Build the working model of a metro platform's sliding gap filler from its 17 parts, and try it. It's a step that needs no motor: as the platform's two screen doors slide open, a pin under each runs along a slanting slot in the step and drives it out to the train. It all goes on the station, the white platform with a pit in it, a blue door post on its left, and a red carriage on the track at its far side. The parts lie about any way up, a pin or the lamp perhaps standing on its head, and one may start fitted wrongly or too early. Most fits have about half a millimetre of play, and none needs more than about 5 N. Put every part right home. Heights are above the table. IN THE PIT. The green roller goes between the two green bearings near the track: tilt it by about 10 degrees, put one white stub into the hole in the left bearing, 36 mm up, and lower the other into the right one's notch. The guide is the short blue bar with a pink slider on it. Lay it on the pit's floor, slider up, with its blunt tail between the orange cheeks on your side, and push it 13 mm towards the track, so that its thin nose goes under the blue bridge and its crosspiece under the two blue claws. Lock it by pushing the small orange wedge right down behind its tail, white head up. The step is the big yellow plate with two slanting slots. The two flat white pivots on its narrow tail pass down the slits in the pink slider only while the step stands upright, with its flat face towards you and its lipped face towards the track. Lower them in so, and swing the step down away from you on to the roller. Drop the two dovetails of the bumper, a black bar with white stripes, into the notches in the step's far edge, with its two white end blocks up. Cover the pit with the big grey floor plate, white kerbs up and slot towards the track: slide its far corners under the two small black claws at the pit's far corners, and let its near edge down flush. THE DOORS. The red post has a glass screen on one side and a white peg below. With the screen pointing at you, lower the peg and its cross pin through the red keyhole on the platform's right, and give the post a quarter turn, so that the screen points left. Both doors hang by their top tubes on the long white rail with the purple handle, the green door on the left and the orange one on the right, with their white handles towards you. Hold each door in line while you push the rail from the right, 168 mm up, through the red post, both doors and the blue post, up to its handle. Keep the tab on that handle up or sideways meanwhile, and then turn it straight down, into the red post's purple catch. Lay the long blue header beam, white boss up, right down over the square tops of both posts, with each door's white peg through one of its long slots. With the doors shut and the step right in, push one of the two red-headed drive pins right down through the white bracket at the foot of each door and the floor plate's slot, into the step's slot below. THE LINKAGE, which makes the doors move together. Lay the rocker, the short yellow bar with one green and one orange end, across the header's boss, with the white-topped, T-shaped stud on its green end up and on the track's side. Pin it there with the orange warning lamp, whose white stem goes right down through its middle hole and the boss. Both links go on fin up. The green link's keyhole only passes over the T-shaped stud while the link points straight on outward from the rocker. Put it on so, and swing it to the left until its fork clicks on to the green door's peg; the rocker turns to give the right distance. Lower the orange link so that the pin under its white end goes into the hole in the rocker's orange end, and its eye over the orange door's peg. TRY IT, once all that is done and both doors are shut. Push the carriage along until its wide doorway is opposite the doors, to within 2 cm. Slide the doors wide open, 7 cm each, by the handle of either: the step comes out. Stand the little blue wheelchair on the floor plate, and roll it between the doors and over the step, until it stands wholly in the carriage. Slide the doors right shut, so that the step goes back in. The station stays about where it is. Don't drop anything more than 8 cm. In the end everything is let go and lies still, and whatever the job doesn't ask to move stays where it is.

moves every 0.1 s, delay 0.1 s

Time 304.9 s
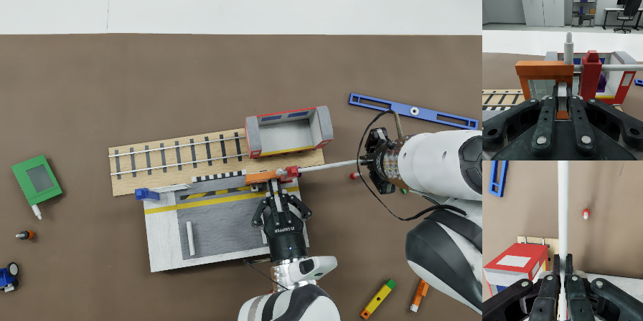C581 R571678281498598517517517403008e641594173 L523685271485528595599501516013e440598178

hold
R497495499501501497493 L500500500500503500490
R495492498501500494493 L499500500500505500490
R493492498501500494493 L498500501501504501490
R492493497501500495493 L497500500501503502490
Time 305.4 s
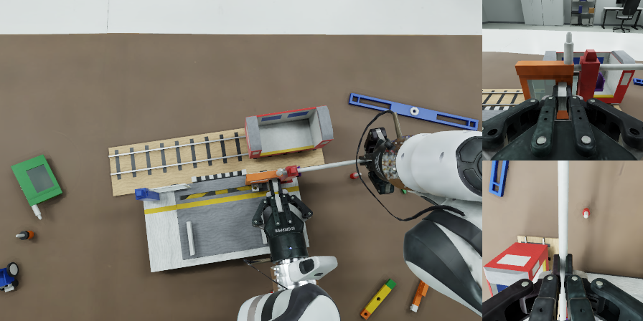C581 R570677281500598518517518403008e640593173 L524685271486529595599500515013e439598178

R492495497500500496493 L497500500501501503490
R493496497500501497493 L498499500
R494498497 L498499500502500502490
R492499496 L499499500502499501490
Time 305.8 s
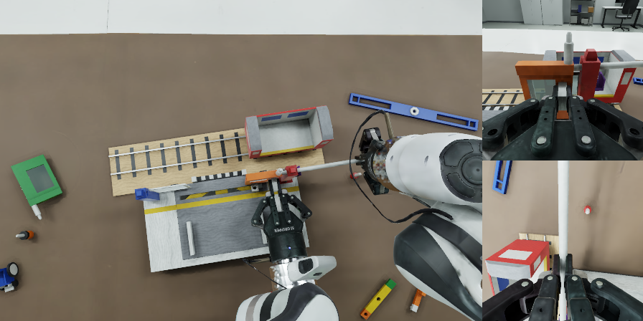C581 R568676281502598519517518403008e638592173 L523686271486529595599500515013e439598177

R489499496 L499499500502500500490
R487499496 L500499500502500499490
R484499495 L500499500502501499490
R482499495 L500499500502502499490
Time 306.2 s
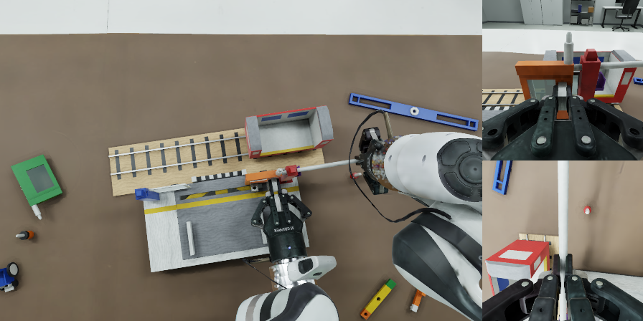C581 R568676281503598519517518403008e637592173 L523686271486529595599500515013e439598177

R479499494 L500499500502503500490
R477499494 L500499500502503500490
R475498493
R475498493 L503499500501501500490
